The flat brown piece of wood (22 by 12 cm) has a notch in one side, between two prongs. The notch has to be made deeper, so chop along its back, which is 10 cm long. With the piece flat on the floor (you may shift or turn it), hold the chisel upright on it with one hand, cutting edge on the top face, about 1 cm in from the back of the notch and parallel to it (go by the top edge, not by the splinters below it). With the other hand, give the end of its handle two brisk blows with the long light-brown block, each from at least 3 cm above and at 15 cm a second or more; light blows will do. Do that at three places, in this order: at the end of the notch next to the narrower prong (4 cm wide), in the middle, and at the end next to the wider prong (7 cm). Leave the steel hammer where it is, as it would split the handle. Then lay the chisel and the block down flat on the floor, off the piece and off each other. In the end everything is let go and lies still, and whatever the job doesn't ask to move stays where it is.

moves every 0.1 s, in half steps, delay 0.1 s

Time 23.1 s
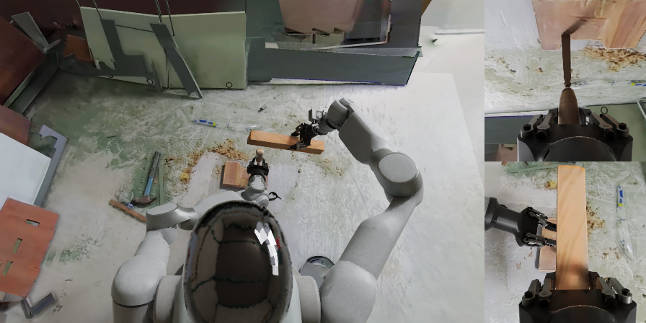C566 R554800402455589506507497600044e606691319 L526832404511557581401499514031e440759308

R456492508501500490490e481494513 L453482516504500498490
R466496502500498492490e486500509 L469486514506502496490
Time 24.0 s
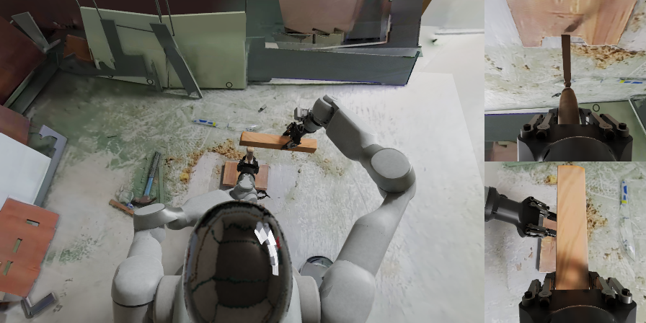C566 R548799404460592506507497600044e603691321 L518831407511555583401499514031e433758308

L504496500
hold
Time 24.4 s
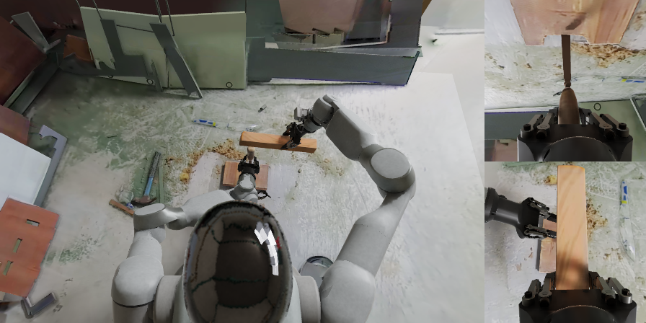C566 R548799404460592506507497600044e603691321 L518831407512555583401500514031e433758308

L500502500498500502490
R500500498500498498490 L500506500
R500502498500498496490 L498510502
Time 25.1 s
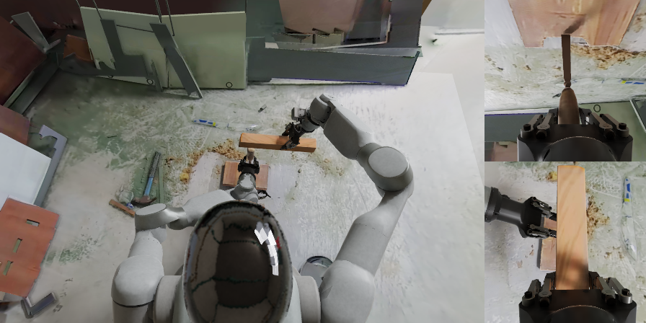C566 R547799403464593504504497600044e601690322 L519833407511555582401499514031e434758307

L498506498
L498504498
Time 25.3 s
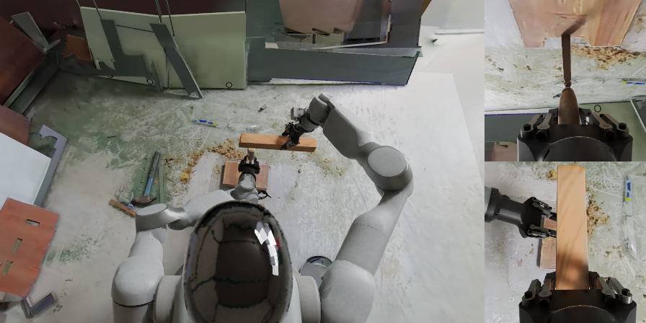C566 R548799403464593504504497600044e600691322 L519833407511555583401499514031e434759307

L498504498
L498504498
L498504498
L498504498
L498504498
L498504498
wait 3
R502558502502500496490
R504614502501500490490
R503542490498500492490
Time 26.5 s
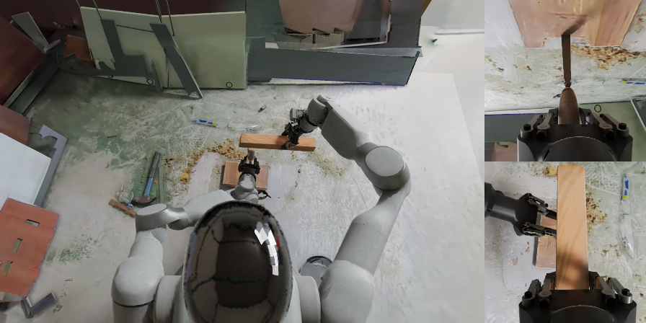C566 R548805404466594506504495600044e599692323 L519833407511555583401499514031e434759307

R500426496
R499468512e514502493
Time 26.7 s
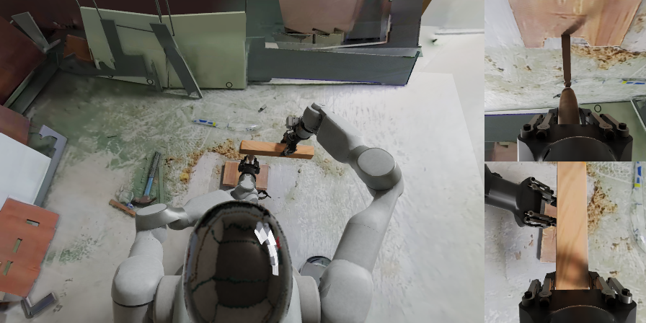C566 R548808402469595504504497600044e598695324 L519833407511555583401499514031e434759307

R498588504e488574503
R499550478494500502490
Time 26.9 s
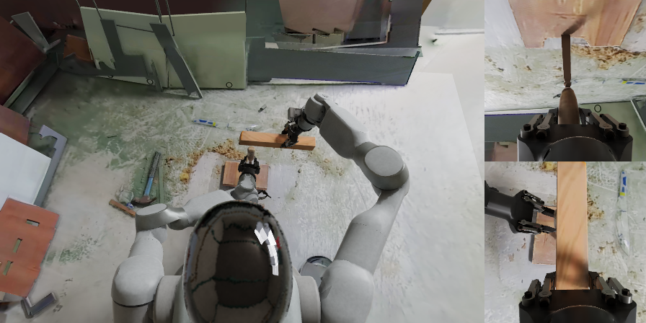C566 R548806405469595507504494600044e599693323 L519833407511555583401499514031e434759307

R498414494
R489392523504502500490 L500496500
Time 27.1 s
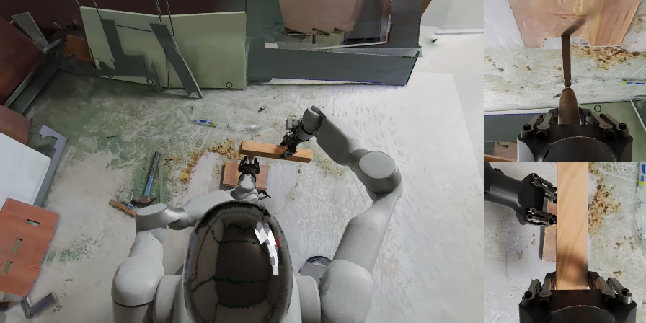C566 R548809402469595504503497600044e599697323 L519833407511555583401499514031e434759307

R482464509502502496490 L500488500
R469516488495498490490 L476484503
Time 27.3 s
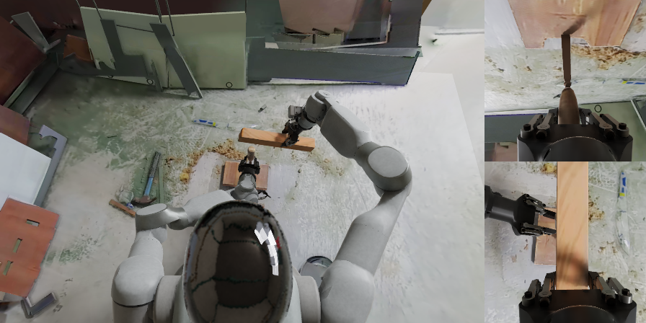C566 R548799405470595507505495600044e600691323 L519833407511556582401499514031e434758307

R460504498497498488490 L456480508e456484506
R462496506499500490490 L453484514e458484506
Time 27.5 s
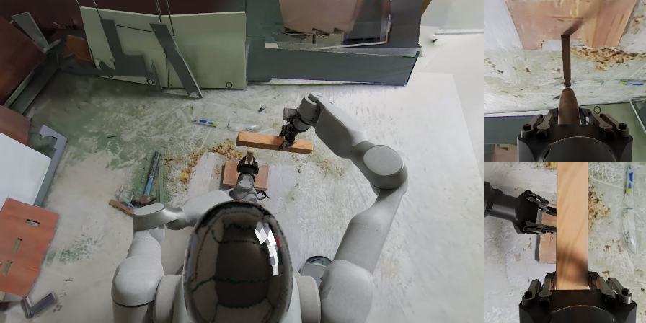C566 R543800404474597505504496600044e597691324 L513833406511557581401498514031e430757308

R472498505500500492490e479504511 L469484514
R490502503e492508504 L488488509
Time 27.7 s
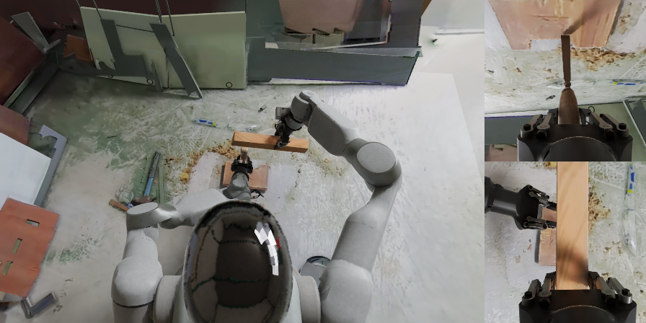C566 R541800405478597505504496600044e594691326 L510832407511557582401498514031e427756308

R494500500 L498488506
L506488506
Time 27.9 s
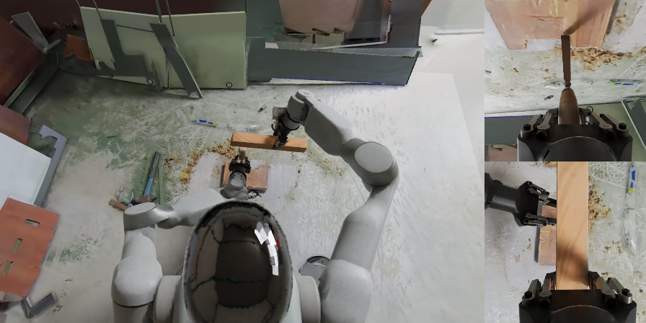C566 R540800405478597505504496600044e593691326 L509832407511557582401498514031e426756308

L504488506
L504488506
L504488506
L502490506
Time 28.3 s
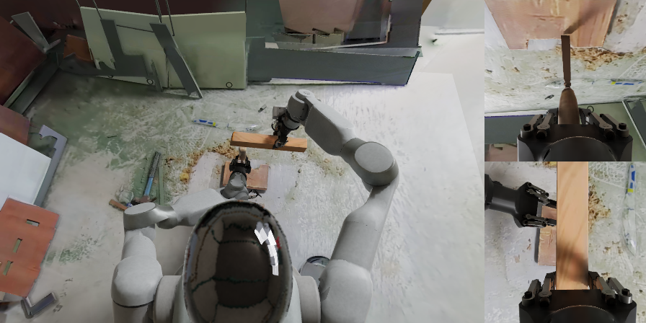C566 R540800405478597505504496600044e593691326 L509832407511556582401499514031e426756308

L502492504
L500496502
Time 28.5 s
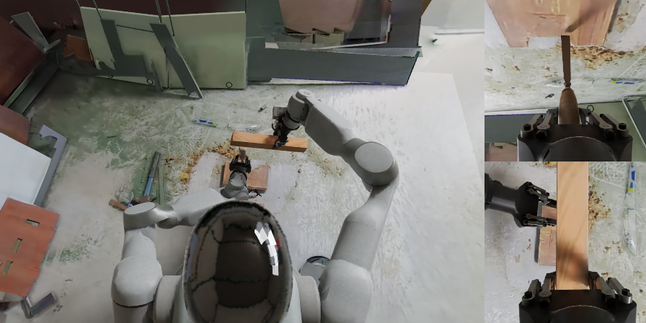C566 R540800405478597505504496600044e593691326 L509831408511556582401499514031e426756308

L500498502
hold
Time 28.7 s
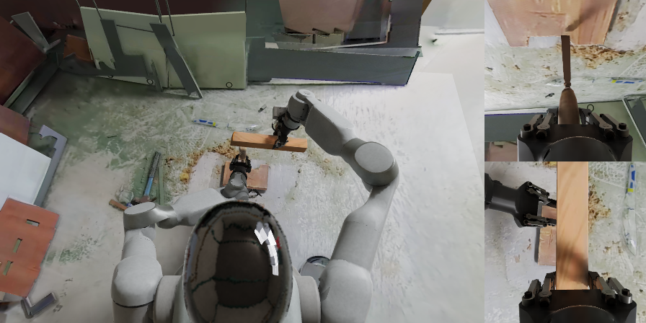C566 R540800405478597505504496600044e593691326 L509831408511556582401499514031e426756308

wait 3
L500502500
R498500500 L500506500496500502490
R498502500 L500510500
R498502500502498500490 L500508502
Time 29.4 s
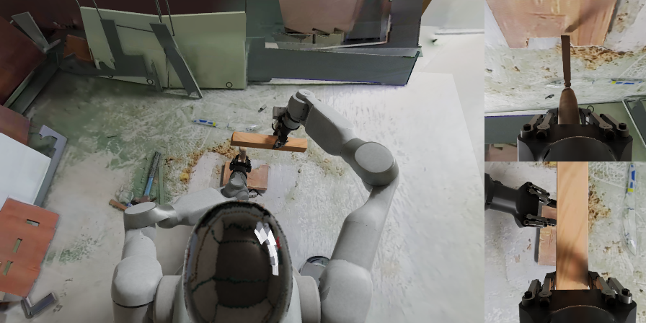C566 R540800405478597505504496600044e594691326 L510831408511557582401498514031e426756308

L498510500
L500512498
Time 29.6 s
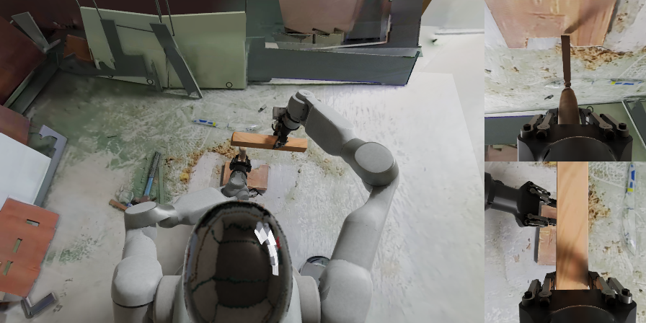C566 R540800405478597505504496600044e594691326 L509832408510557581401498514031e427756308

L502510496
L502508496
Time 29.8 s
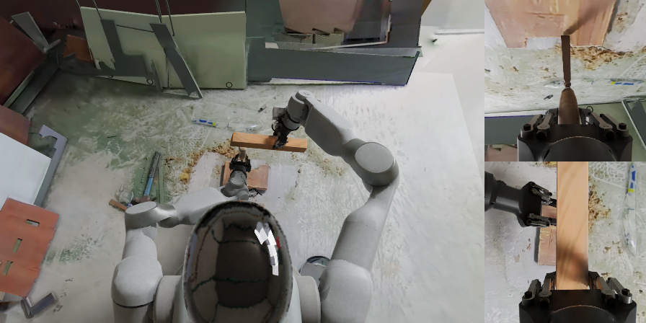C566 R540800405478597505504496600044e594691326 L509832409510557582401498514031e427756308

L502506496
L502504494
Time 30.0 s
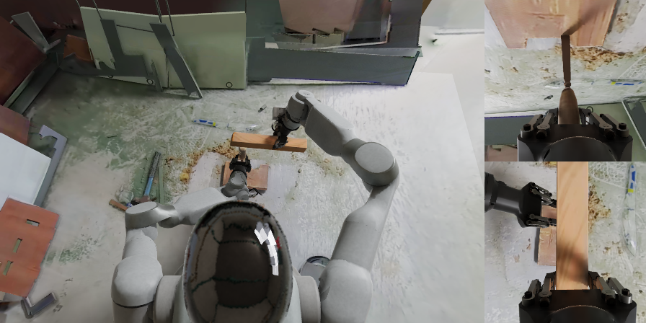C566 R540800405478597505503495600044e593692326 L509833409511557582401498514031e427756308

L502504494
L502504494
L500504496
L500504498
L500504498
L500504498
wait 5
R498560502
R496618504
R498544492
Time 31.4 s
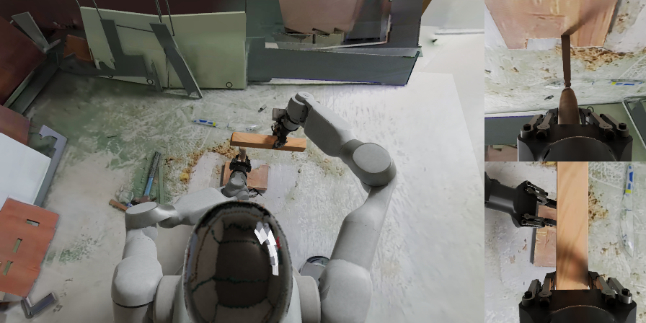C566 R540807406477597506503494600044e592694327 L509833409511557582401498514031e427756308

R498426496
R495466514e510498495
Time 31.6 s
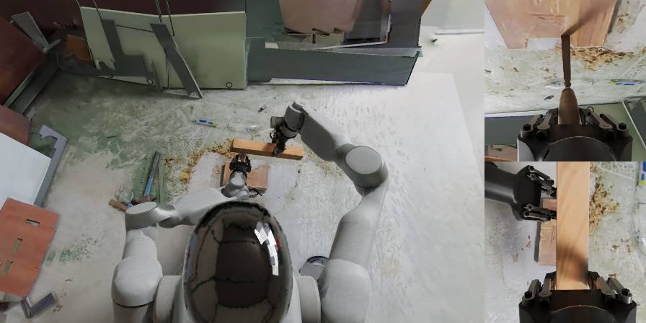C566 R540806405478598505503496600044e591697327 L509833409511557582401498514031e427756308

R498588506e482572501
R499552476492500500490
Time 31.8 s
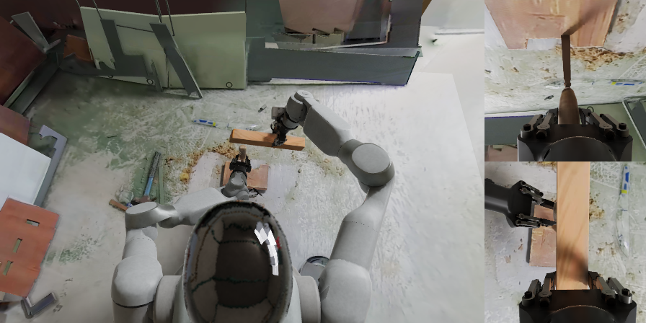C566 R540807407478597507503493600044e592696327 L509833409511557582401498514031e427756308

R496416492
R493392522506500502490
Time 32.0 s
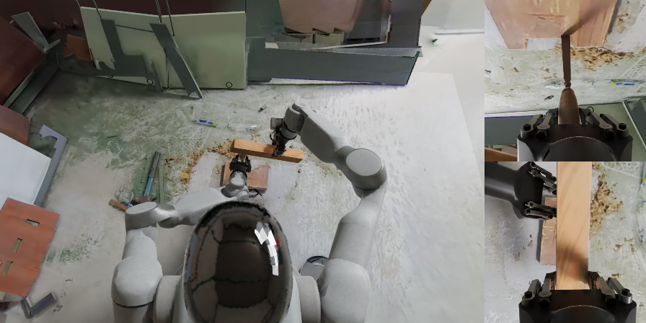C566 R540811403479598503503498600044e591700327 L509833409511557582401498514031e427756308

R496464506
R499516482
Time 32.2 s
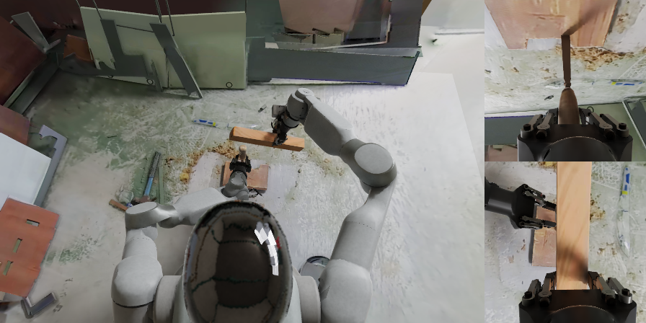C566 R540800407478597507503494600044e593694326 L509833409511557582401498514031e427756308

R500506492
hold
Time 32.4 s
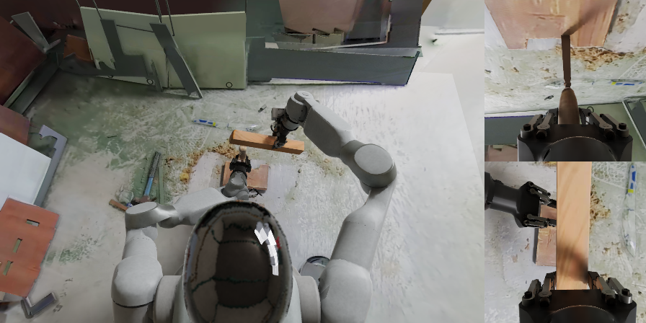C566 R540802405478597505503495600044e594694326 L509833409511557582401498514031e427756308

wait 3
L493474488498500498490
L487448481498500496490
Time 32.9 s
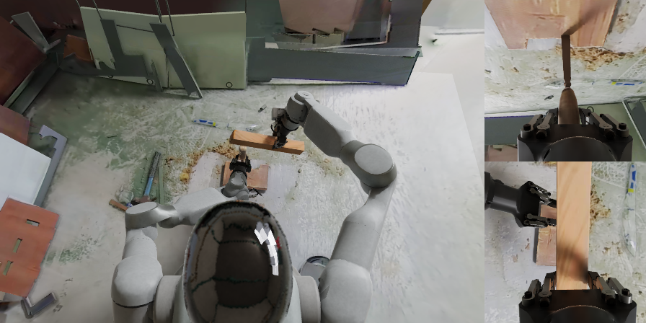C566 R540802405478597505503495600044e594694326 L509833408511557581401498514031e426756308

L477446471483492475490
L470460461466484456490
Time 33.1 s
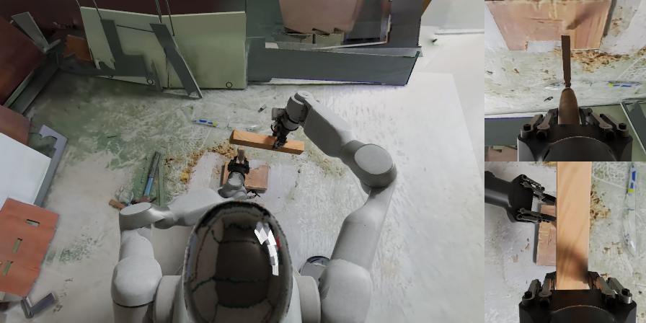C566 R540802405478597505503495600044e594694326 L507829404512561579401503513031e421755307

L462478460460478454490
L466490462460476456490
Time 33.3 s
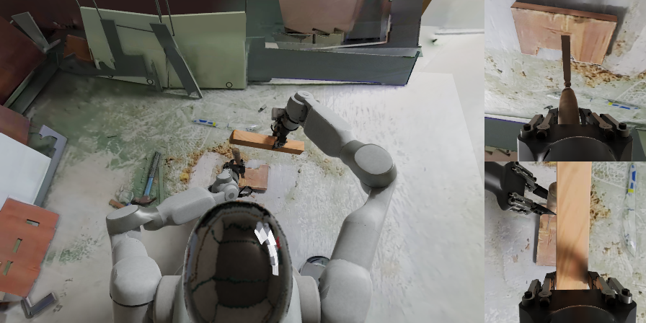C566 R540802405478597505503495600044e594694326 L502828398519571567403524501031e412754303

R513506477 L468502458458476458490
R528512457 L456512458454474462490
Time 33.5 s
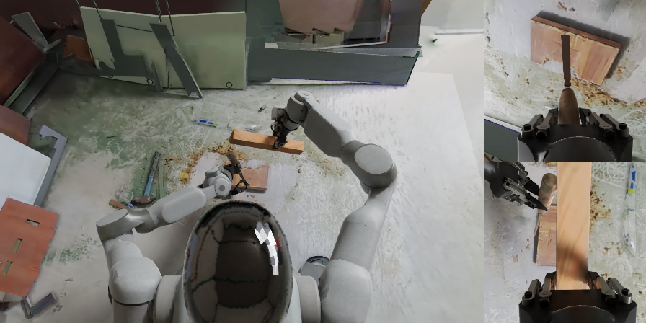C566 R540802405478597505503495600044e595694325 L501829393524577559407535492031e409754300

R546550430500498496490 L454522458454470468490
R558582415499496490490 L454528460454470470490
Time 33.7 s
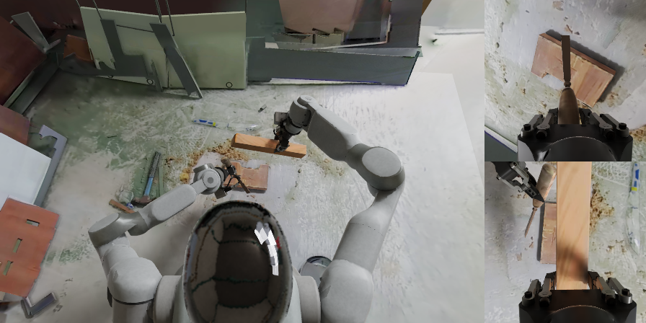C566 R543803400478597506503495600044e599694323 L497832388529583547414545476031e405754296

R559608401497496486490 L452540454451470474490
R555610405497494484490 L444544459449466481490
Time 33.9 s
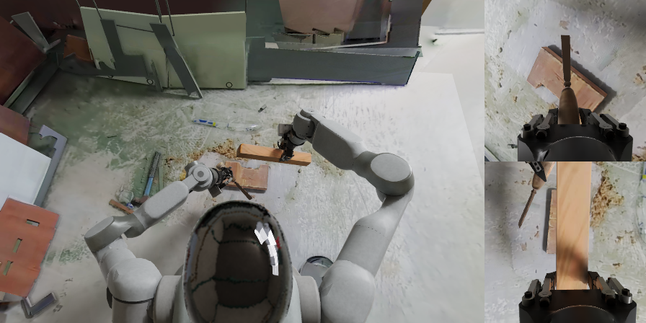C566 R549812392482598506502494600044e605696319 L493836382535587535422548459031e403754294

R550612413497494484490 L448550461449466483490
R548614417497494484490 L452554458447468485490
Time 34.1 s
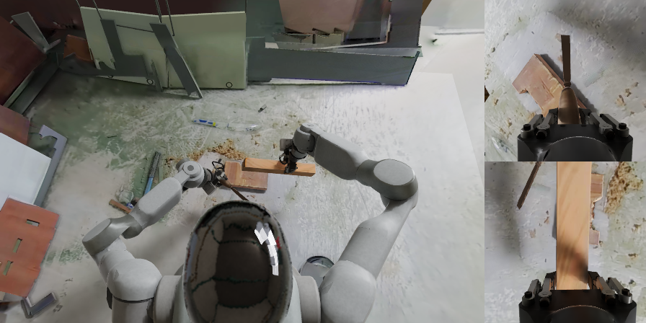C566 R555826382489599506499494600044e608700317 L487842375539590519434542437031e403755292

R546618422497494484490 L454562460445468491490
R544622426497494486490 L456564464446466493490
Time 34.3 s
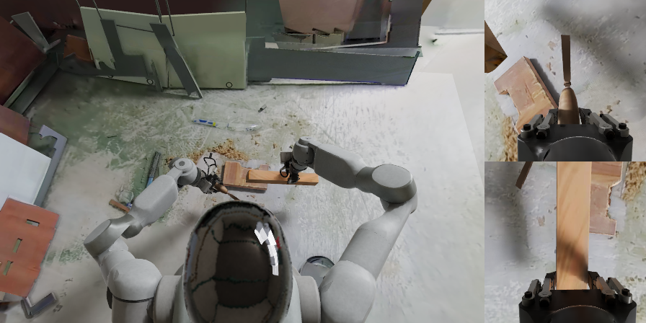C566 R559834376493600505498495600044e608704316 L484847371541591508441533426031e404756292

R539626434497494486490 L458574466448468497490e551518521
R537630440497494484490 L456584466450470501490
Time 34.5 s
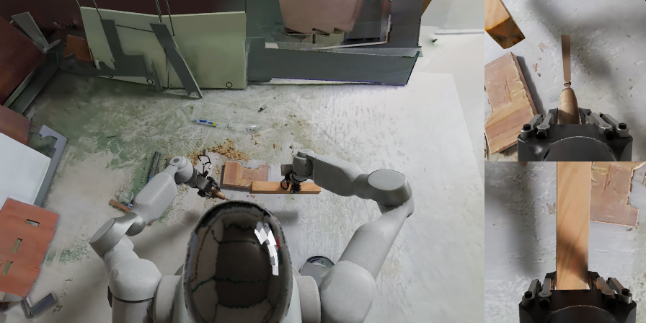C566 R564850368498600504495496600044e607711315 L480856365543590492453515413031e410758295

R526612459499496488490 L469582474466480500490
R517594471500496494490e474566491 L471578483484488501490
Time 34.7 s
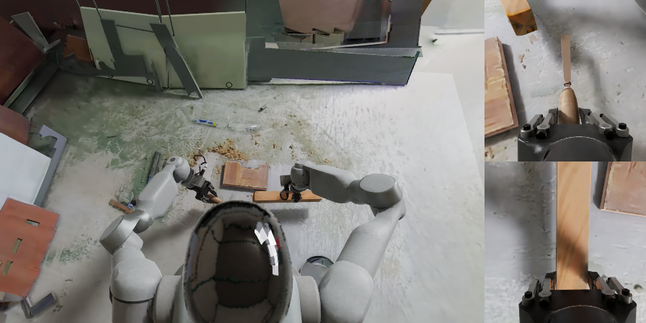C566 R566859364502600504494496600044e605716315 L478863362544588485459505409031e415759296

R509566490e480550493 L482560493494494502490
R506548496 L490542497
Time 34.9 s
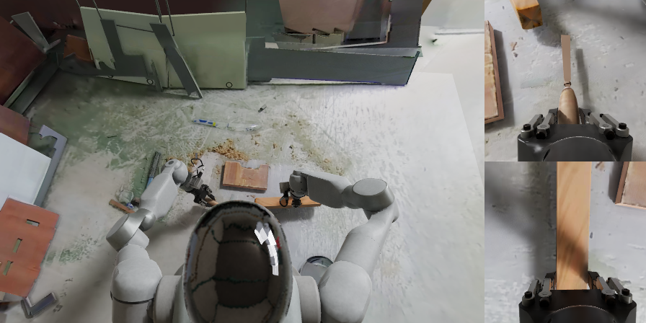C566 R568867361504600503493497600044e603722314 L475871360544588482462501408031e419760298

R500528504 L498520506
R500520500 L498510508
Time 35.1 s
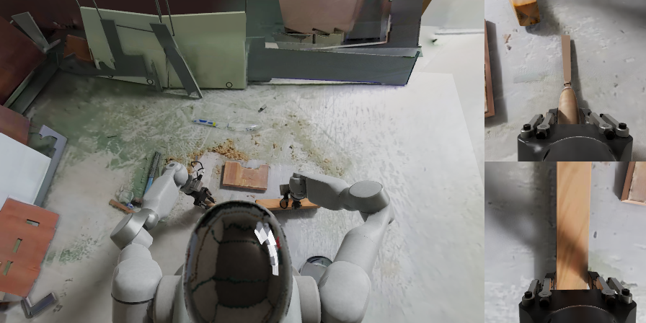C566 R568872361504600504493497600044e601725314 L475875359544588482462500407031e421761299

R498510500 L500502508
R500506498 L502496508
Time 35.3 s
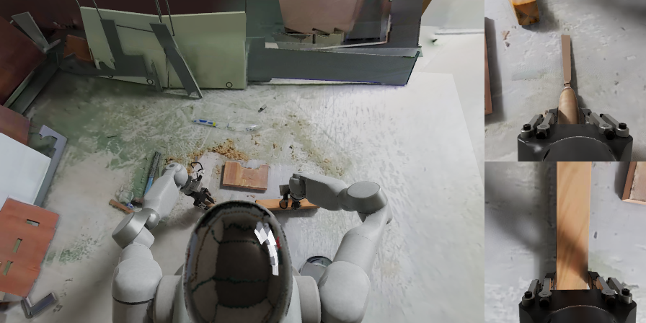C566 R568873362504600504493496600044e600726314 L474876359544588482462500407031e422761300

L502496508
R500504498 L502496508
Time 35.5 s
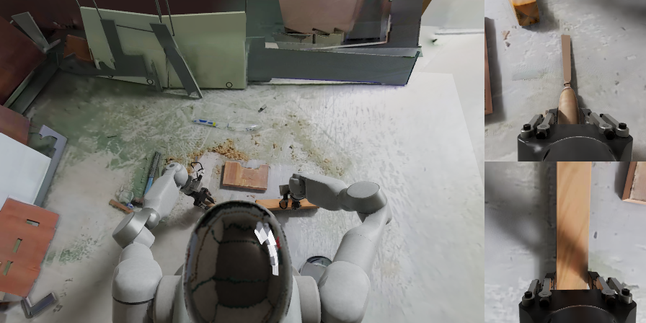C566 R568873362504600504493496600044e600726314 L474876359544588482462500407031e422760300

R500504498 L502496508
R500504498 L502496508
R498502498 L502496506
L502496506
